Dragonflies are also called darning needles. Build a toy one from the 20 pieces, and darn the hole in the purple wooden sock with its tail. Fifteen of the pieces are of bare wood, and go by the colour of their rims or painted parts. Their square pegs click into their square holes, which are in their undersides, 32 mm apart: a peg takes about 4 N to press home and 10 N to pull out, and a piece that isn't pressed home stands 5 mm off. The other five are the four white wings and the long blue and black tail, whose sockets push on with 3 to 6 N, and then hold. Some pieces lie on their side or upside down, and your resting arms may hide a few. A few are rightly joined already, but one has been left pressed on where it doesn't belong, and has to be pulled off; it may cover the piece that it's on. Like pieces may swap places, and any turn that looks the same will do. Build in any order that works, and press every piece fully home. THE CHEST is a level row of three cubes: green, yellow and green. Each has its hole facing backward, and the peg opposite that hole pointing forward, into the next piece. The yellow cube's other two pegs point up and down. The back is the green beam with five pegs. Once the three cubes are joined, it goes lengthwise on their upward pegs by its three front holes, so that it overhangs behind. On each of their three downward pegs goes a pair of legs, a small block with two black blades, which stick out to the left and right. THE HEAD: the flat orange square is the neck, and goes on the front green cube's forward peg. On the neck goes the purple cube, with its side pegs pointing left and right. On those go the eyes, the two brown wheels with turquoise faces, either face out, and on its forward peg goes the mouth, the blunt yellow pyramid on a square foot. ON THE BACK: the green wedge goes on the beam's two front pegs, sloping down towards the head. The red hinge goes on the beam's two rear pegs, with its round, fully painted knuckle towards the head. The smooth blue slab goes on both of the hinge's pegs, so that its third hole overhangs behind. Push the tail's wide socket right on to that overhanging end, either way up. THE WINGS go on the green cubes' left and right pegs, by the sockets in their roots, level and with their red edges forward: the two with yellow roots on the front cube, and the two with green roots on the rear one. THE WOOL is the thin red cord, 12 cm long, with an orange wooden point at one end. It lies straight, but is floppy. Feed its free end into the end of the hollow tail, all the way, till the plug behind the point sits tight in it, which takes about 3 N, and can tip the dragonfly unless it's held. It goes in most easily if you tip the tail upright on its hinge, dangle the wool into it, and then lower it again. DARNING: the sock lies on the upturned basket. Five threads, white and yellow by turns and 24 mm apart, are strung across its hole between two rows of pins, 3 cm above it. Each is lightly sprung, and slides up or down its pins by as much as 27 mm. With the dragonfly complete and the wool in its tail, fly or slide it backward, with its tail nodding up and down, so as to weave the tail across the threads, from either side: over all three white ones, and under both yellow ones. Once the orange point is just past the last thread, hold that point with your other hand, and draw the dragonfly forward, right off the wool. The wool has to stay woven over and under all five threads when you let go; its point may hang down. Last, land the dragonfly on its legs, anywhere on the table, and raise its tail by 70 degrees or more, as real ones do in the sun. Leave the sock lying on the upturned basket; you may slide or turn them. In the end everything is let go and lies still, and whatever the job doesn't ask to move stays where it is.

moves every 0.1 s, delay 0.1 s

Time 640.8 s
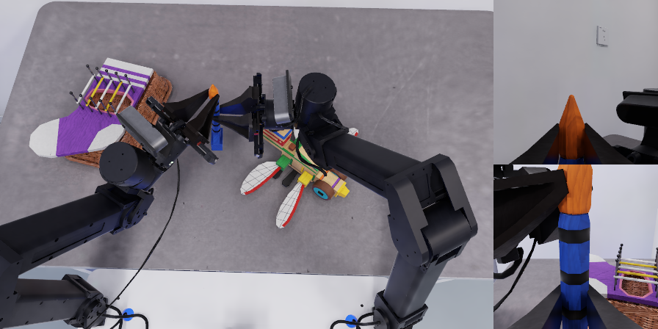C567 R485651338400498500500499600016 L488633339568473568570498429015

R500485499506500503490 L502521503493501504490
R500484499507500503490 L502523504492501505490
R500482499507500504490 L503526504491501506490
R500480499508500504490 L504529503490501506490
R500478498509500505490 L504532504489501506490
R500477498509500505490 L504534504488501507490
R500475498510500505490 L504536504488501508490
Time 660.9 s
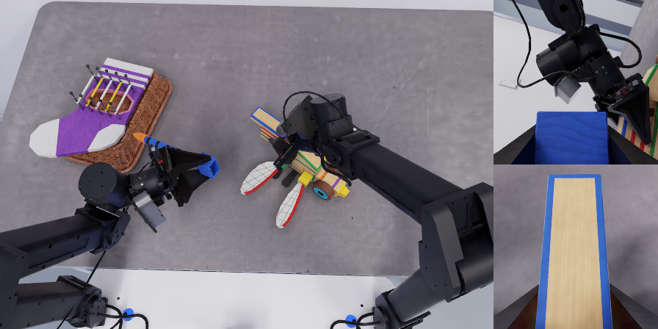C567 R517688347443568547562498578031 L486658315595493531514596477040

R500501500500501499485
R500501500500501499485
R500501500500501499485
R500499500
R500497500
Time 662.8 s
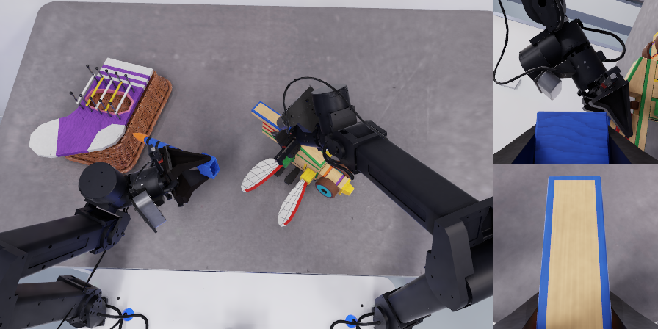C567 R518681347445569546563498578031 L486658315595493531515596477040

R498494503
R498494503
R498494502
R498494502
R499494502
R499495502
R498494502
R498494502
R498494502
R498494502
R499494502
R498494502
R498495502
R498495502
R498495502
R498493498505499499490
R498490495508498496490
R498488488512497491490
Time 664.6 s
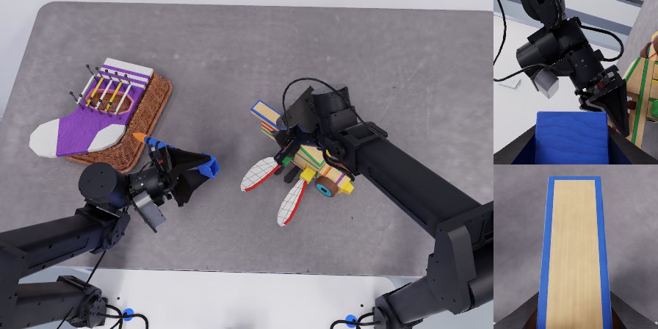C567 R517678345446568550561491579031 L486658315595493531515596477040

R499488484515496486490
R499485479520495483490
R500482477523494480490
R500481477524494479490
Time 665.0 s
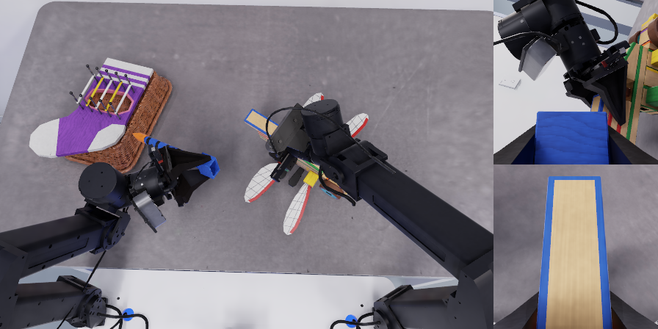C567 R515673335455565561549461578031 L486658315595493531515596477040

R500479478525494479490
R501480479525495479490
R502479479525496479490
R502478479526496479490
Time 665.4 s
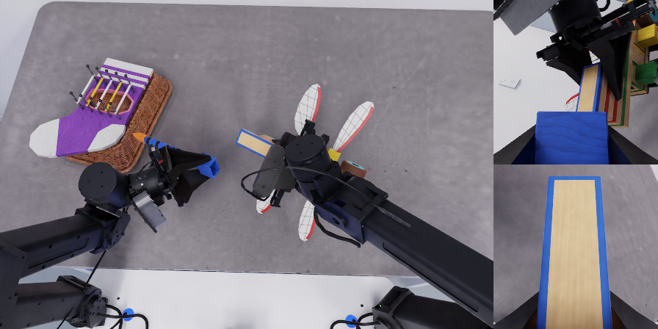C567 R513667326462557573530433568031 L486658315595493531515596477040

R502477479526496478490
R502476480526496478490
R503476479527497479490
R504478482524498481490 L503499499
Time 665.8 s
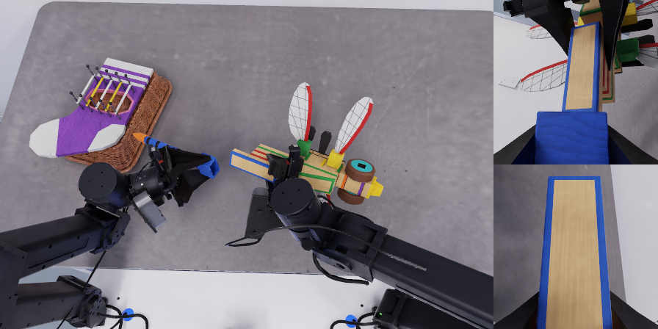C567 R511659315466542584504411546031 L486658315595493531515596477040

R504480485521499483490 L505497498500501500490
R504483489517500486490 L509496496
R505487492514500489490 L513495494501501500490
R506490496510501492490 L512496495
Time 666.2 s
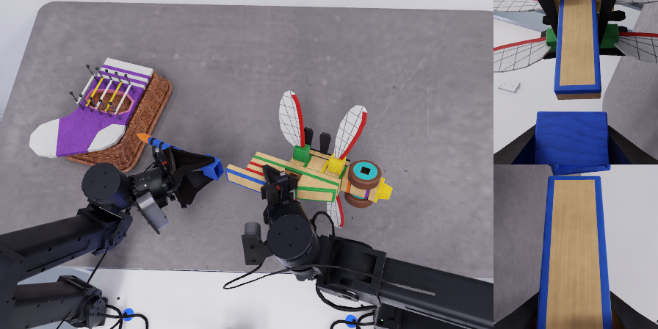C567 R510654309467529590486404526031 L490657313596493529514596477040

R505493498508502494490 L509497497
R505496500505503496490 L506498498
R505498501503503498490 L504498499
R506498502502503499490 L502498500
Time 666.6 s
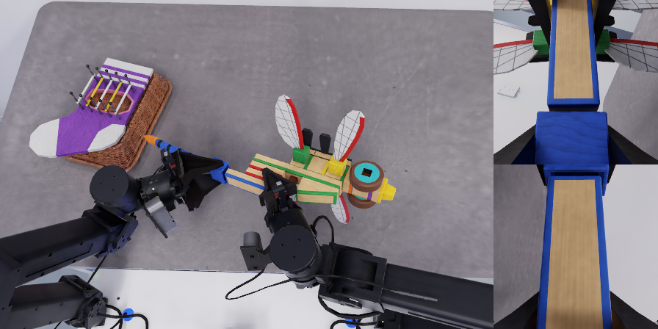C567 R510653308467526591483404521031 L492656312596493529514596477040

R505498502502503499490
R505498502502503498490
R505499503502503498490
R505499503502503498490
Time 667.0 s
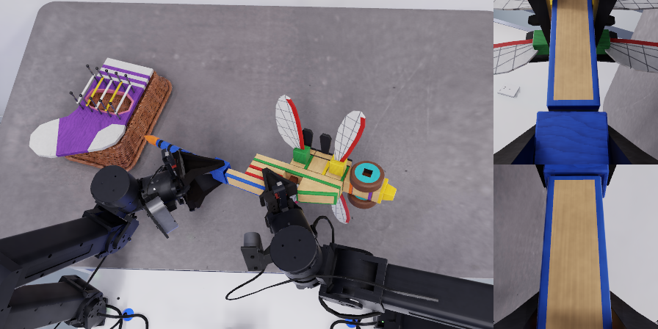C567 R510652308467526591482404521031 L492656312595493529514596477040

R505499503502504499490
R505499503502504499490
R505499503502503499490
R505498502501503499490
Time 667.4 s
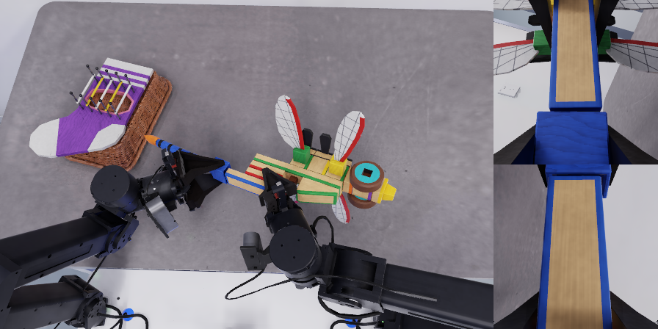C567 R510653308468526591482404521031 L492656312595493529514596477040

R505499502501503499490
R505499502501503499490
R505498502502503499490
R505498502502503499490
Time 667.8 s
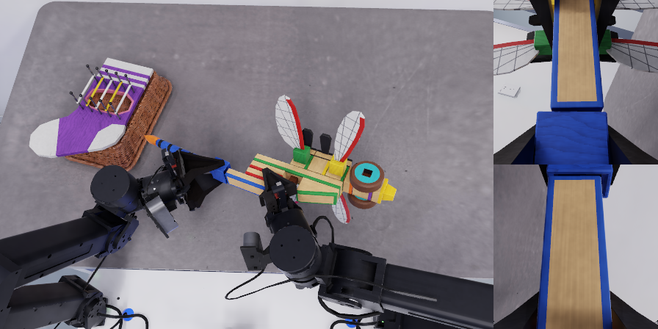C567 R510653308468526591482404521031 L492656312595493529514596477040

R505498502502503499490
R505498502501503499490
R505498502501503499490
R504499502
R504499502
R503498502
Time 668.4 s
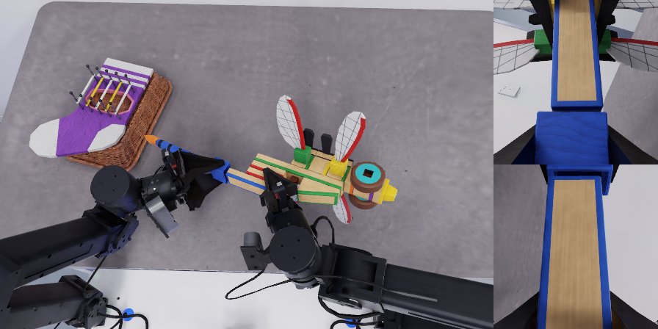C567 R511653308468526591482404521031 L492656312595493529514596477040

R503498502
R503499502
R503499502
R503499502
R503499502
R503499502
R503499502
R502499501
hold
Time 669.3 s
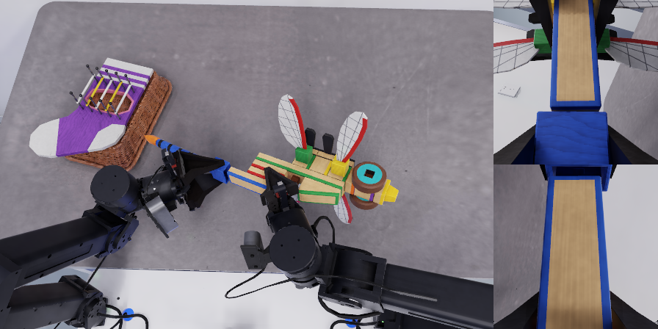C567 R511652309470525592482404521031 L492656312595493529514596477040

hold
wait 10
L501501501499499500490
L502502502499497499490
L501502502499497499490
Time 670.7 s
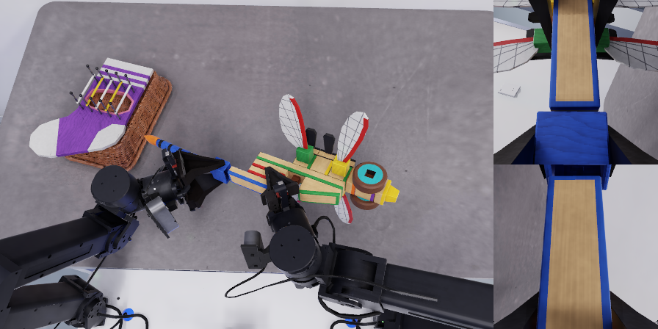C567 R511652309470525592482404521031 L493656312595493531515596477040

hold
hold
hold
hold
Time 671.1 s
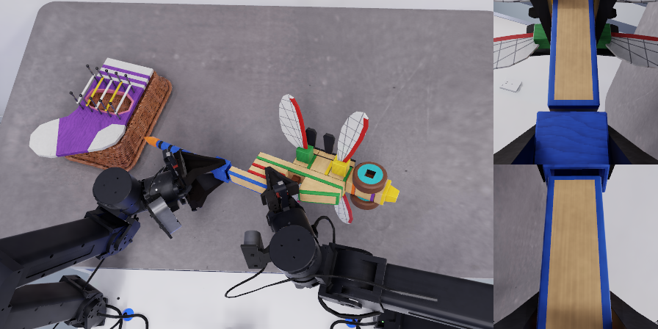C567 R511652309470525592482404521031 L493656313595492532515596477040

hold
hold
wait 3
L500501499500499500490
L502500499
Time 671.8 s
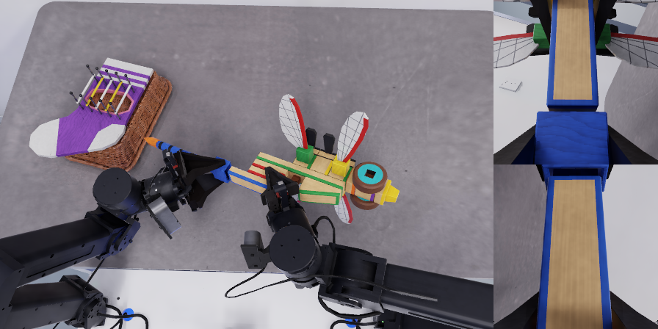C567 R511652309470525592482404521031 L493657312594493532516596477040

L503499499
L503498499
L503498499
L503498498
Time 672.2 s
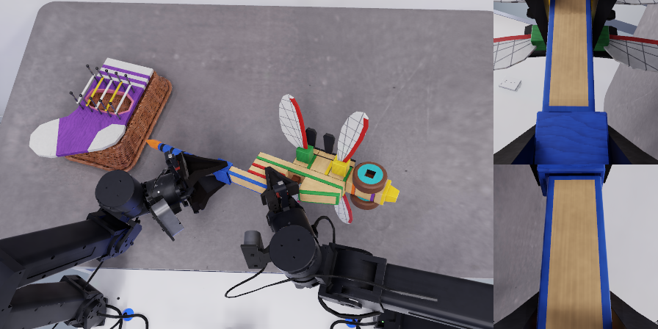C567 R511652309470525592482404521031 L494657312594492533516596476040

L503498497501501500490
L503498497
L502498497
L501499498
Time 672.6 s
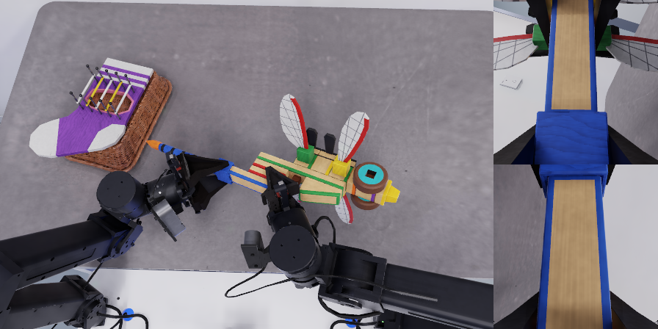C567 R512652309471525592482404521031 L495656312594492534517596477040

L501499498
L501499498
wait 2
L504499497
R499500500 L507498495500502500490
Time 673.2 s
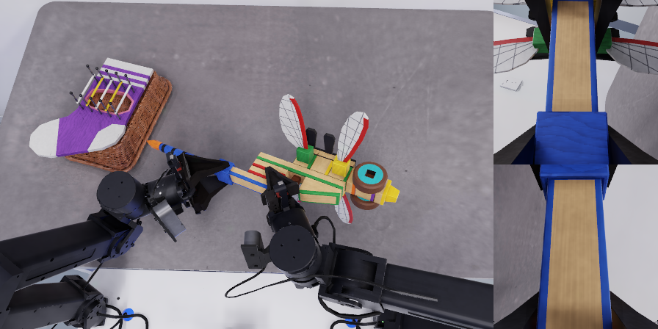C567 R511652309470526592482404521031 L495656311594492532516596477040

R499500500 L508497494
R498500500500499500490 L508497494500502500490
R498500499 L509496493
R497501499 L510496492501503500490
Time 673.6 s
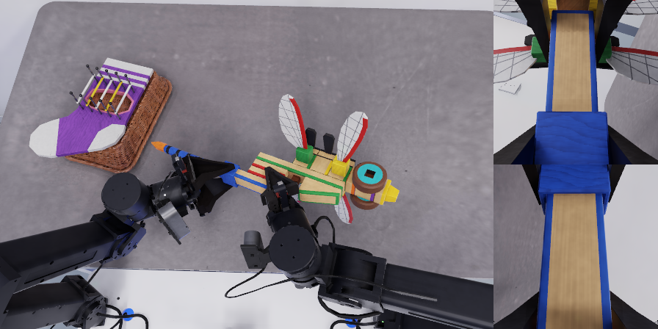C567 R512652309471525592482404521031 L498655310594492533516596476040

R496501499 L509496491501503500490
R495501498499497501490 L506497492502504499490
R494502498499497501490 L505496490502505499490
R493503497499496501490 L506495487503507499490
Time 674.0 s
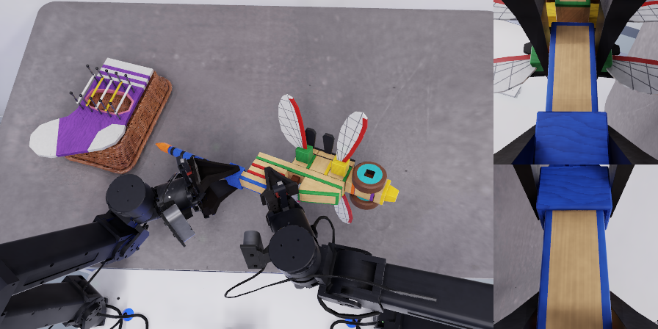C567 R511652309470525592482404521031 L499655309594492532516596476040

R491503496498495501490 L507494485503508499490
R489504496498494501490 L508493482503510499490
R487504495498493501490 L509492479504512498490
R486505494497492501490 L510491476504513498490
R484505493497491502490 L511490473505515498490
R482506493496490502490 L512489471505516498490
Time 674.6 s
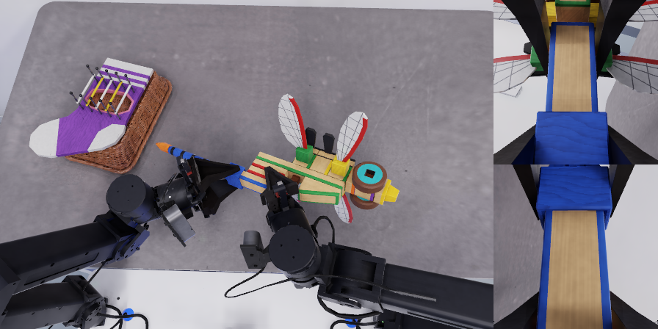C567 R511652309470525592482404520031 L499655309594492532516596477040

R481507492496489502490 L512488468506518498490
R479507491496488502490 L513487465506519497490
R478507490495487503490 L514486462507521497490
R478507490495488503490 L514486462507521497490
R476508489495487503490 L515486459507522497490
R475509489495486503490 L515485457508523497490
R500500500500500500490 L500500500500500500490
hold
R499502500 L501498498
R498502499 L501498498
R498502499 L501498498501501500515
R499502500 L501498498501501500515
R499501500 L501498498500501500511
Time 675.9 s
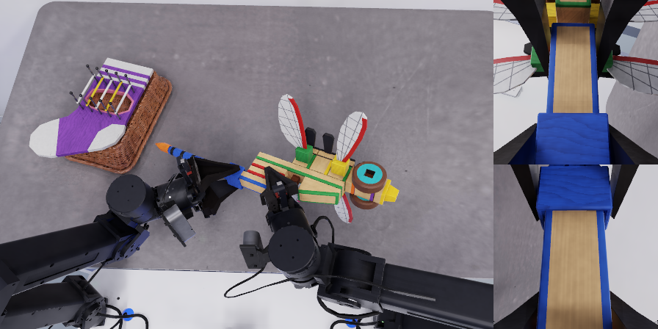C567 R511653309470525592481404520031 L500654309595491532516596477053

hold
hold
hold
hold
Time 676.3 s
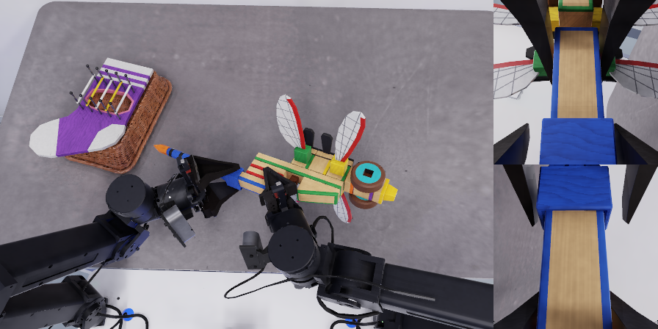C567 R511653309469525592481404520031 L500654309595492531516596477053

L494501498
L488502496
L482503494
L479504493
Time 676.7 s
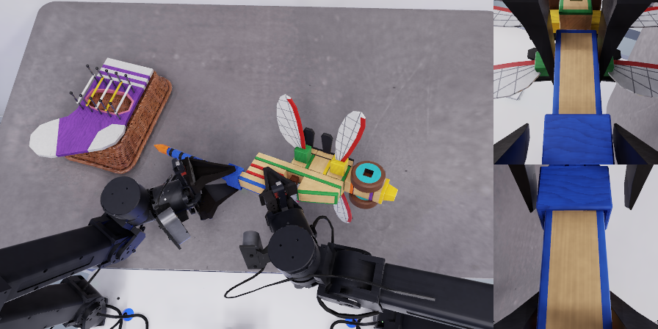C567 R511653309470525592481404520031 L495654307595491531516596477053

L481504493
L484504494
R499503503497500502490 L487502499496499499500
R498506507493500504490 L489502504491498498500
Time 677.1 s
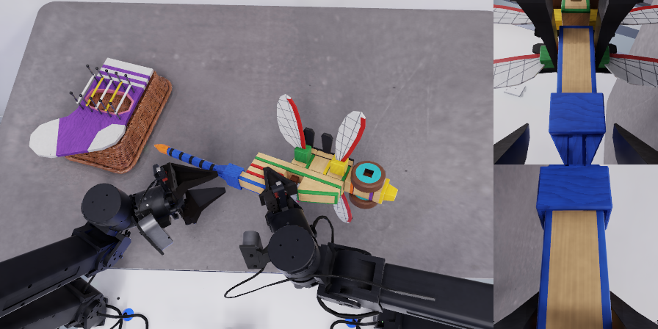C567 R511653309470526592482404521031 L489655305595491531517596477053

R495511512486500507490 L486502510484496497527
R493515516481500510490 L482502513479494496527
R492520519476500513490 L477503516473492495515
R491522521473499516490 L475503519469491494500
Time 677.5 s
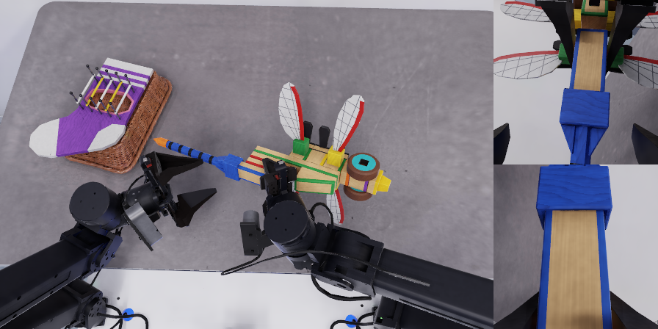C567 R510659317467544583495411545031 L482654311591496542525585453079

R490522522471499517490 L474504520466491494500
R489522521471499517490 L473504519466491494500
R489522521471499517490 L473505518466492493500
R489521520471499517490 L474505518466492493500
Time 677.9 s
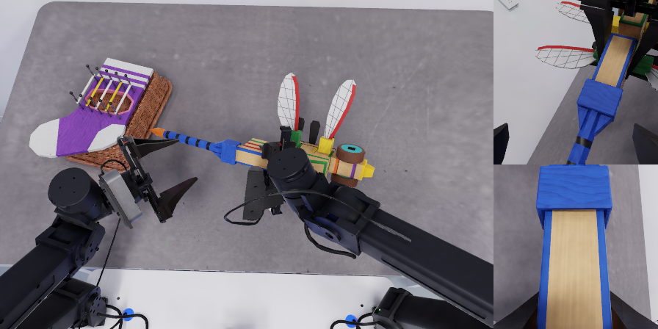C567 R508666326458562567510430571031 L473653318585507552537562431079

R488520520471499518490 L474505517466492493500
R487519520471499518490 L474504516467491493500
R487519519471499518490 L475505517467491493500
R487519518471499518490 L475506518467491494500
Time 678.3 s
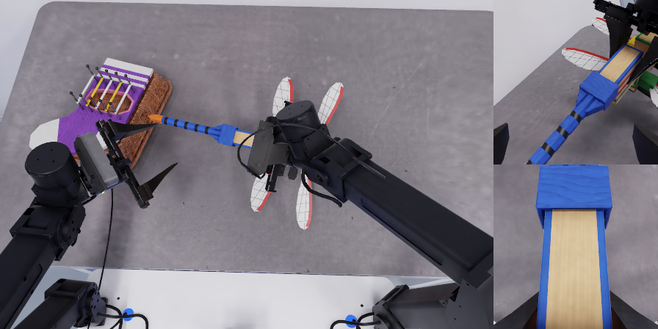C567 R505674337446571545523462589031 L463653326580523556550526418079

R486516515473499517490 L475506517468491493500
R485514512476498515490 L475506515469491492500
R480512507482498512490 L475506515470490490500
R477511504487498509490 L475506514470489489500
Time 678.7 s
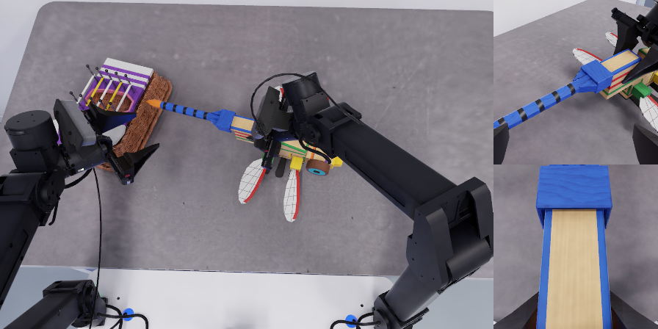C567 R501681346435571526529492595031 L451655335574540554564483425079

R478507499491498506490 L475506514471488488500
R481503497495497505490 L476506514472487487500
R487499495497497504490 L476507514474486486500
R491498495497498504490 L476507514474485486500
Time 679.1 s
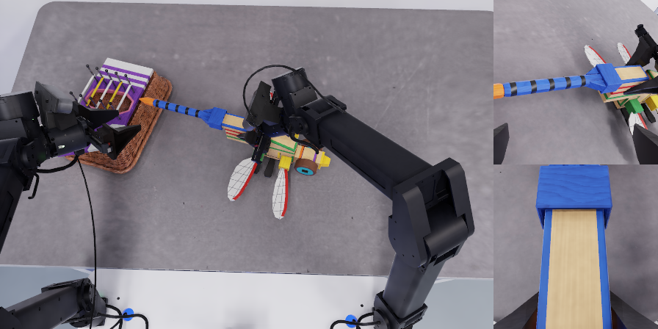C567 R497683347433571524529495596031 L441657341571548552570449450079

R493498494497498504490 L476508515475485486500
R494498494497498503490 L476509515475484486500
R494499493497497503490 L476509515475484486500
R494499493496497503490 L476508516475483486500
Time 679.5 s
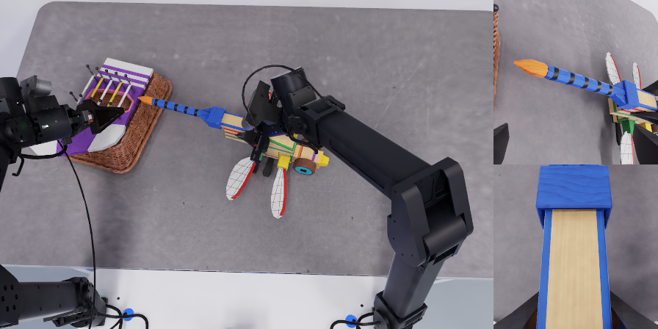C567 R497683347433571524529495596031 L433660347569552550568429481079

R494499493496498503490 L475510516475483486500
R494499493496498503490 L475511516475483487500
R494499493497498503490 L475511516475483487500
R494499493497497503490 L475510515475483487500
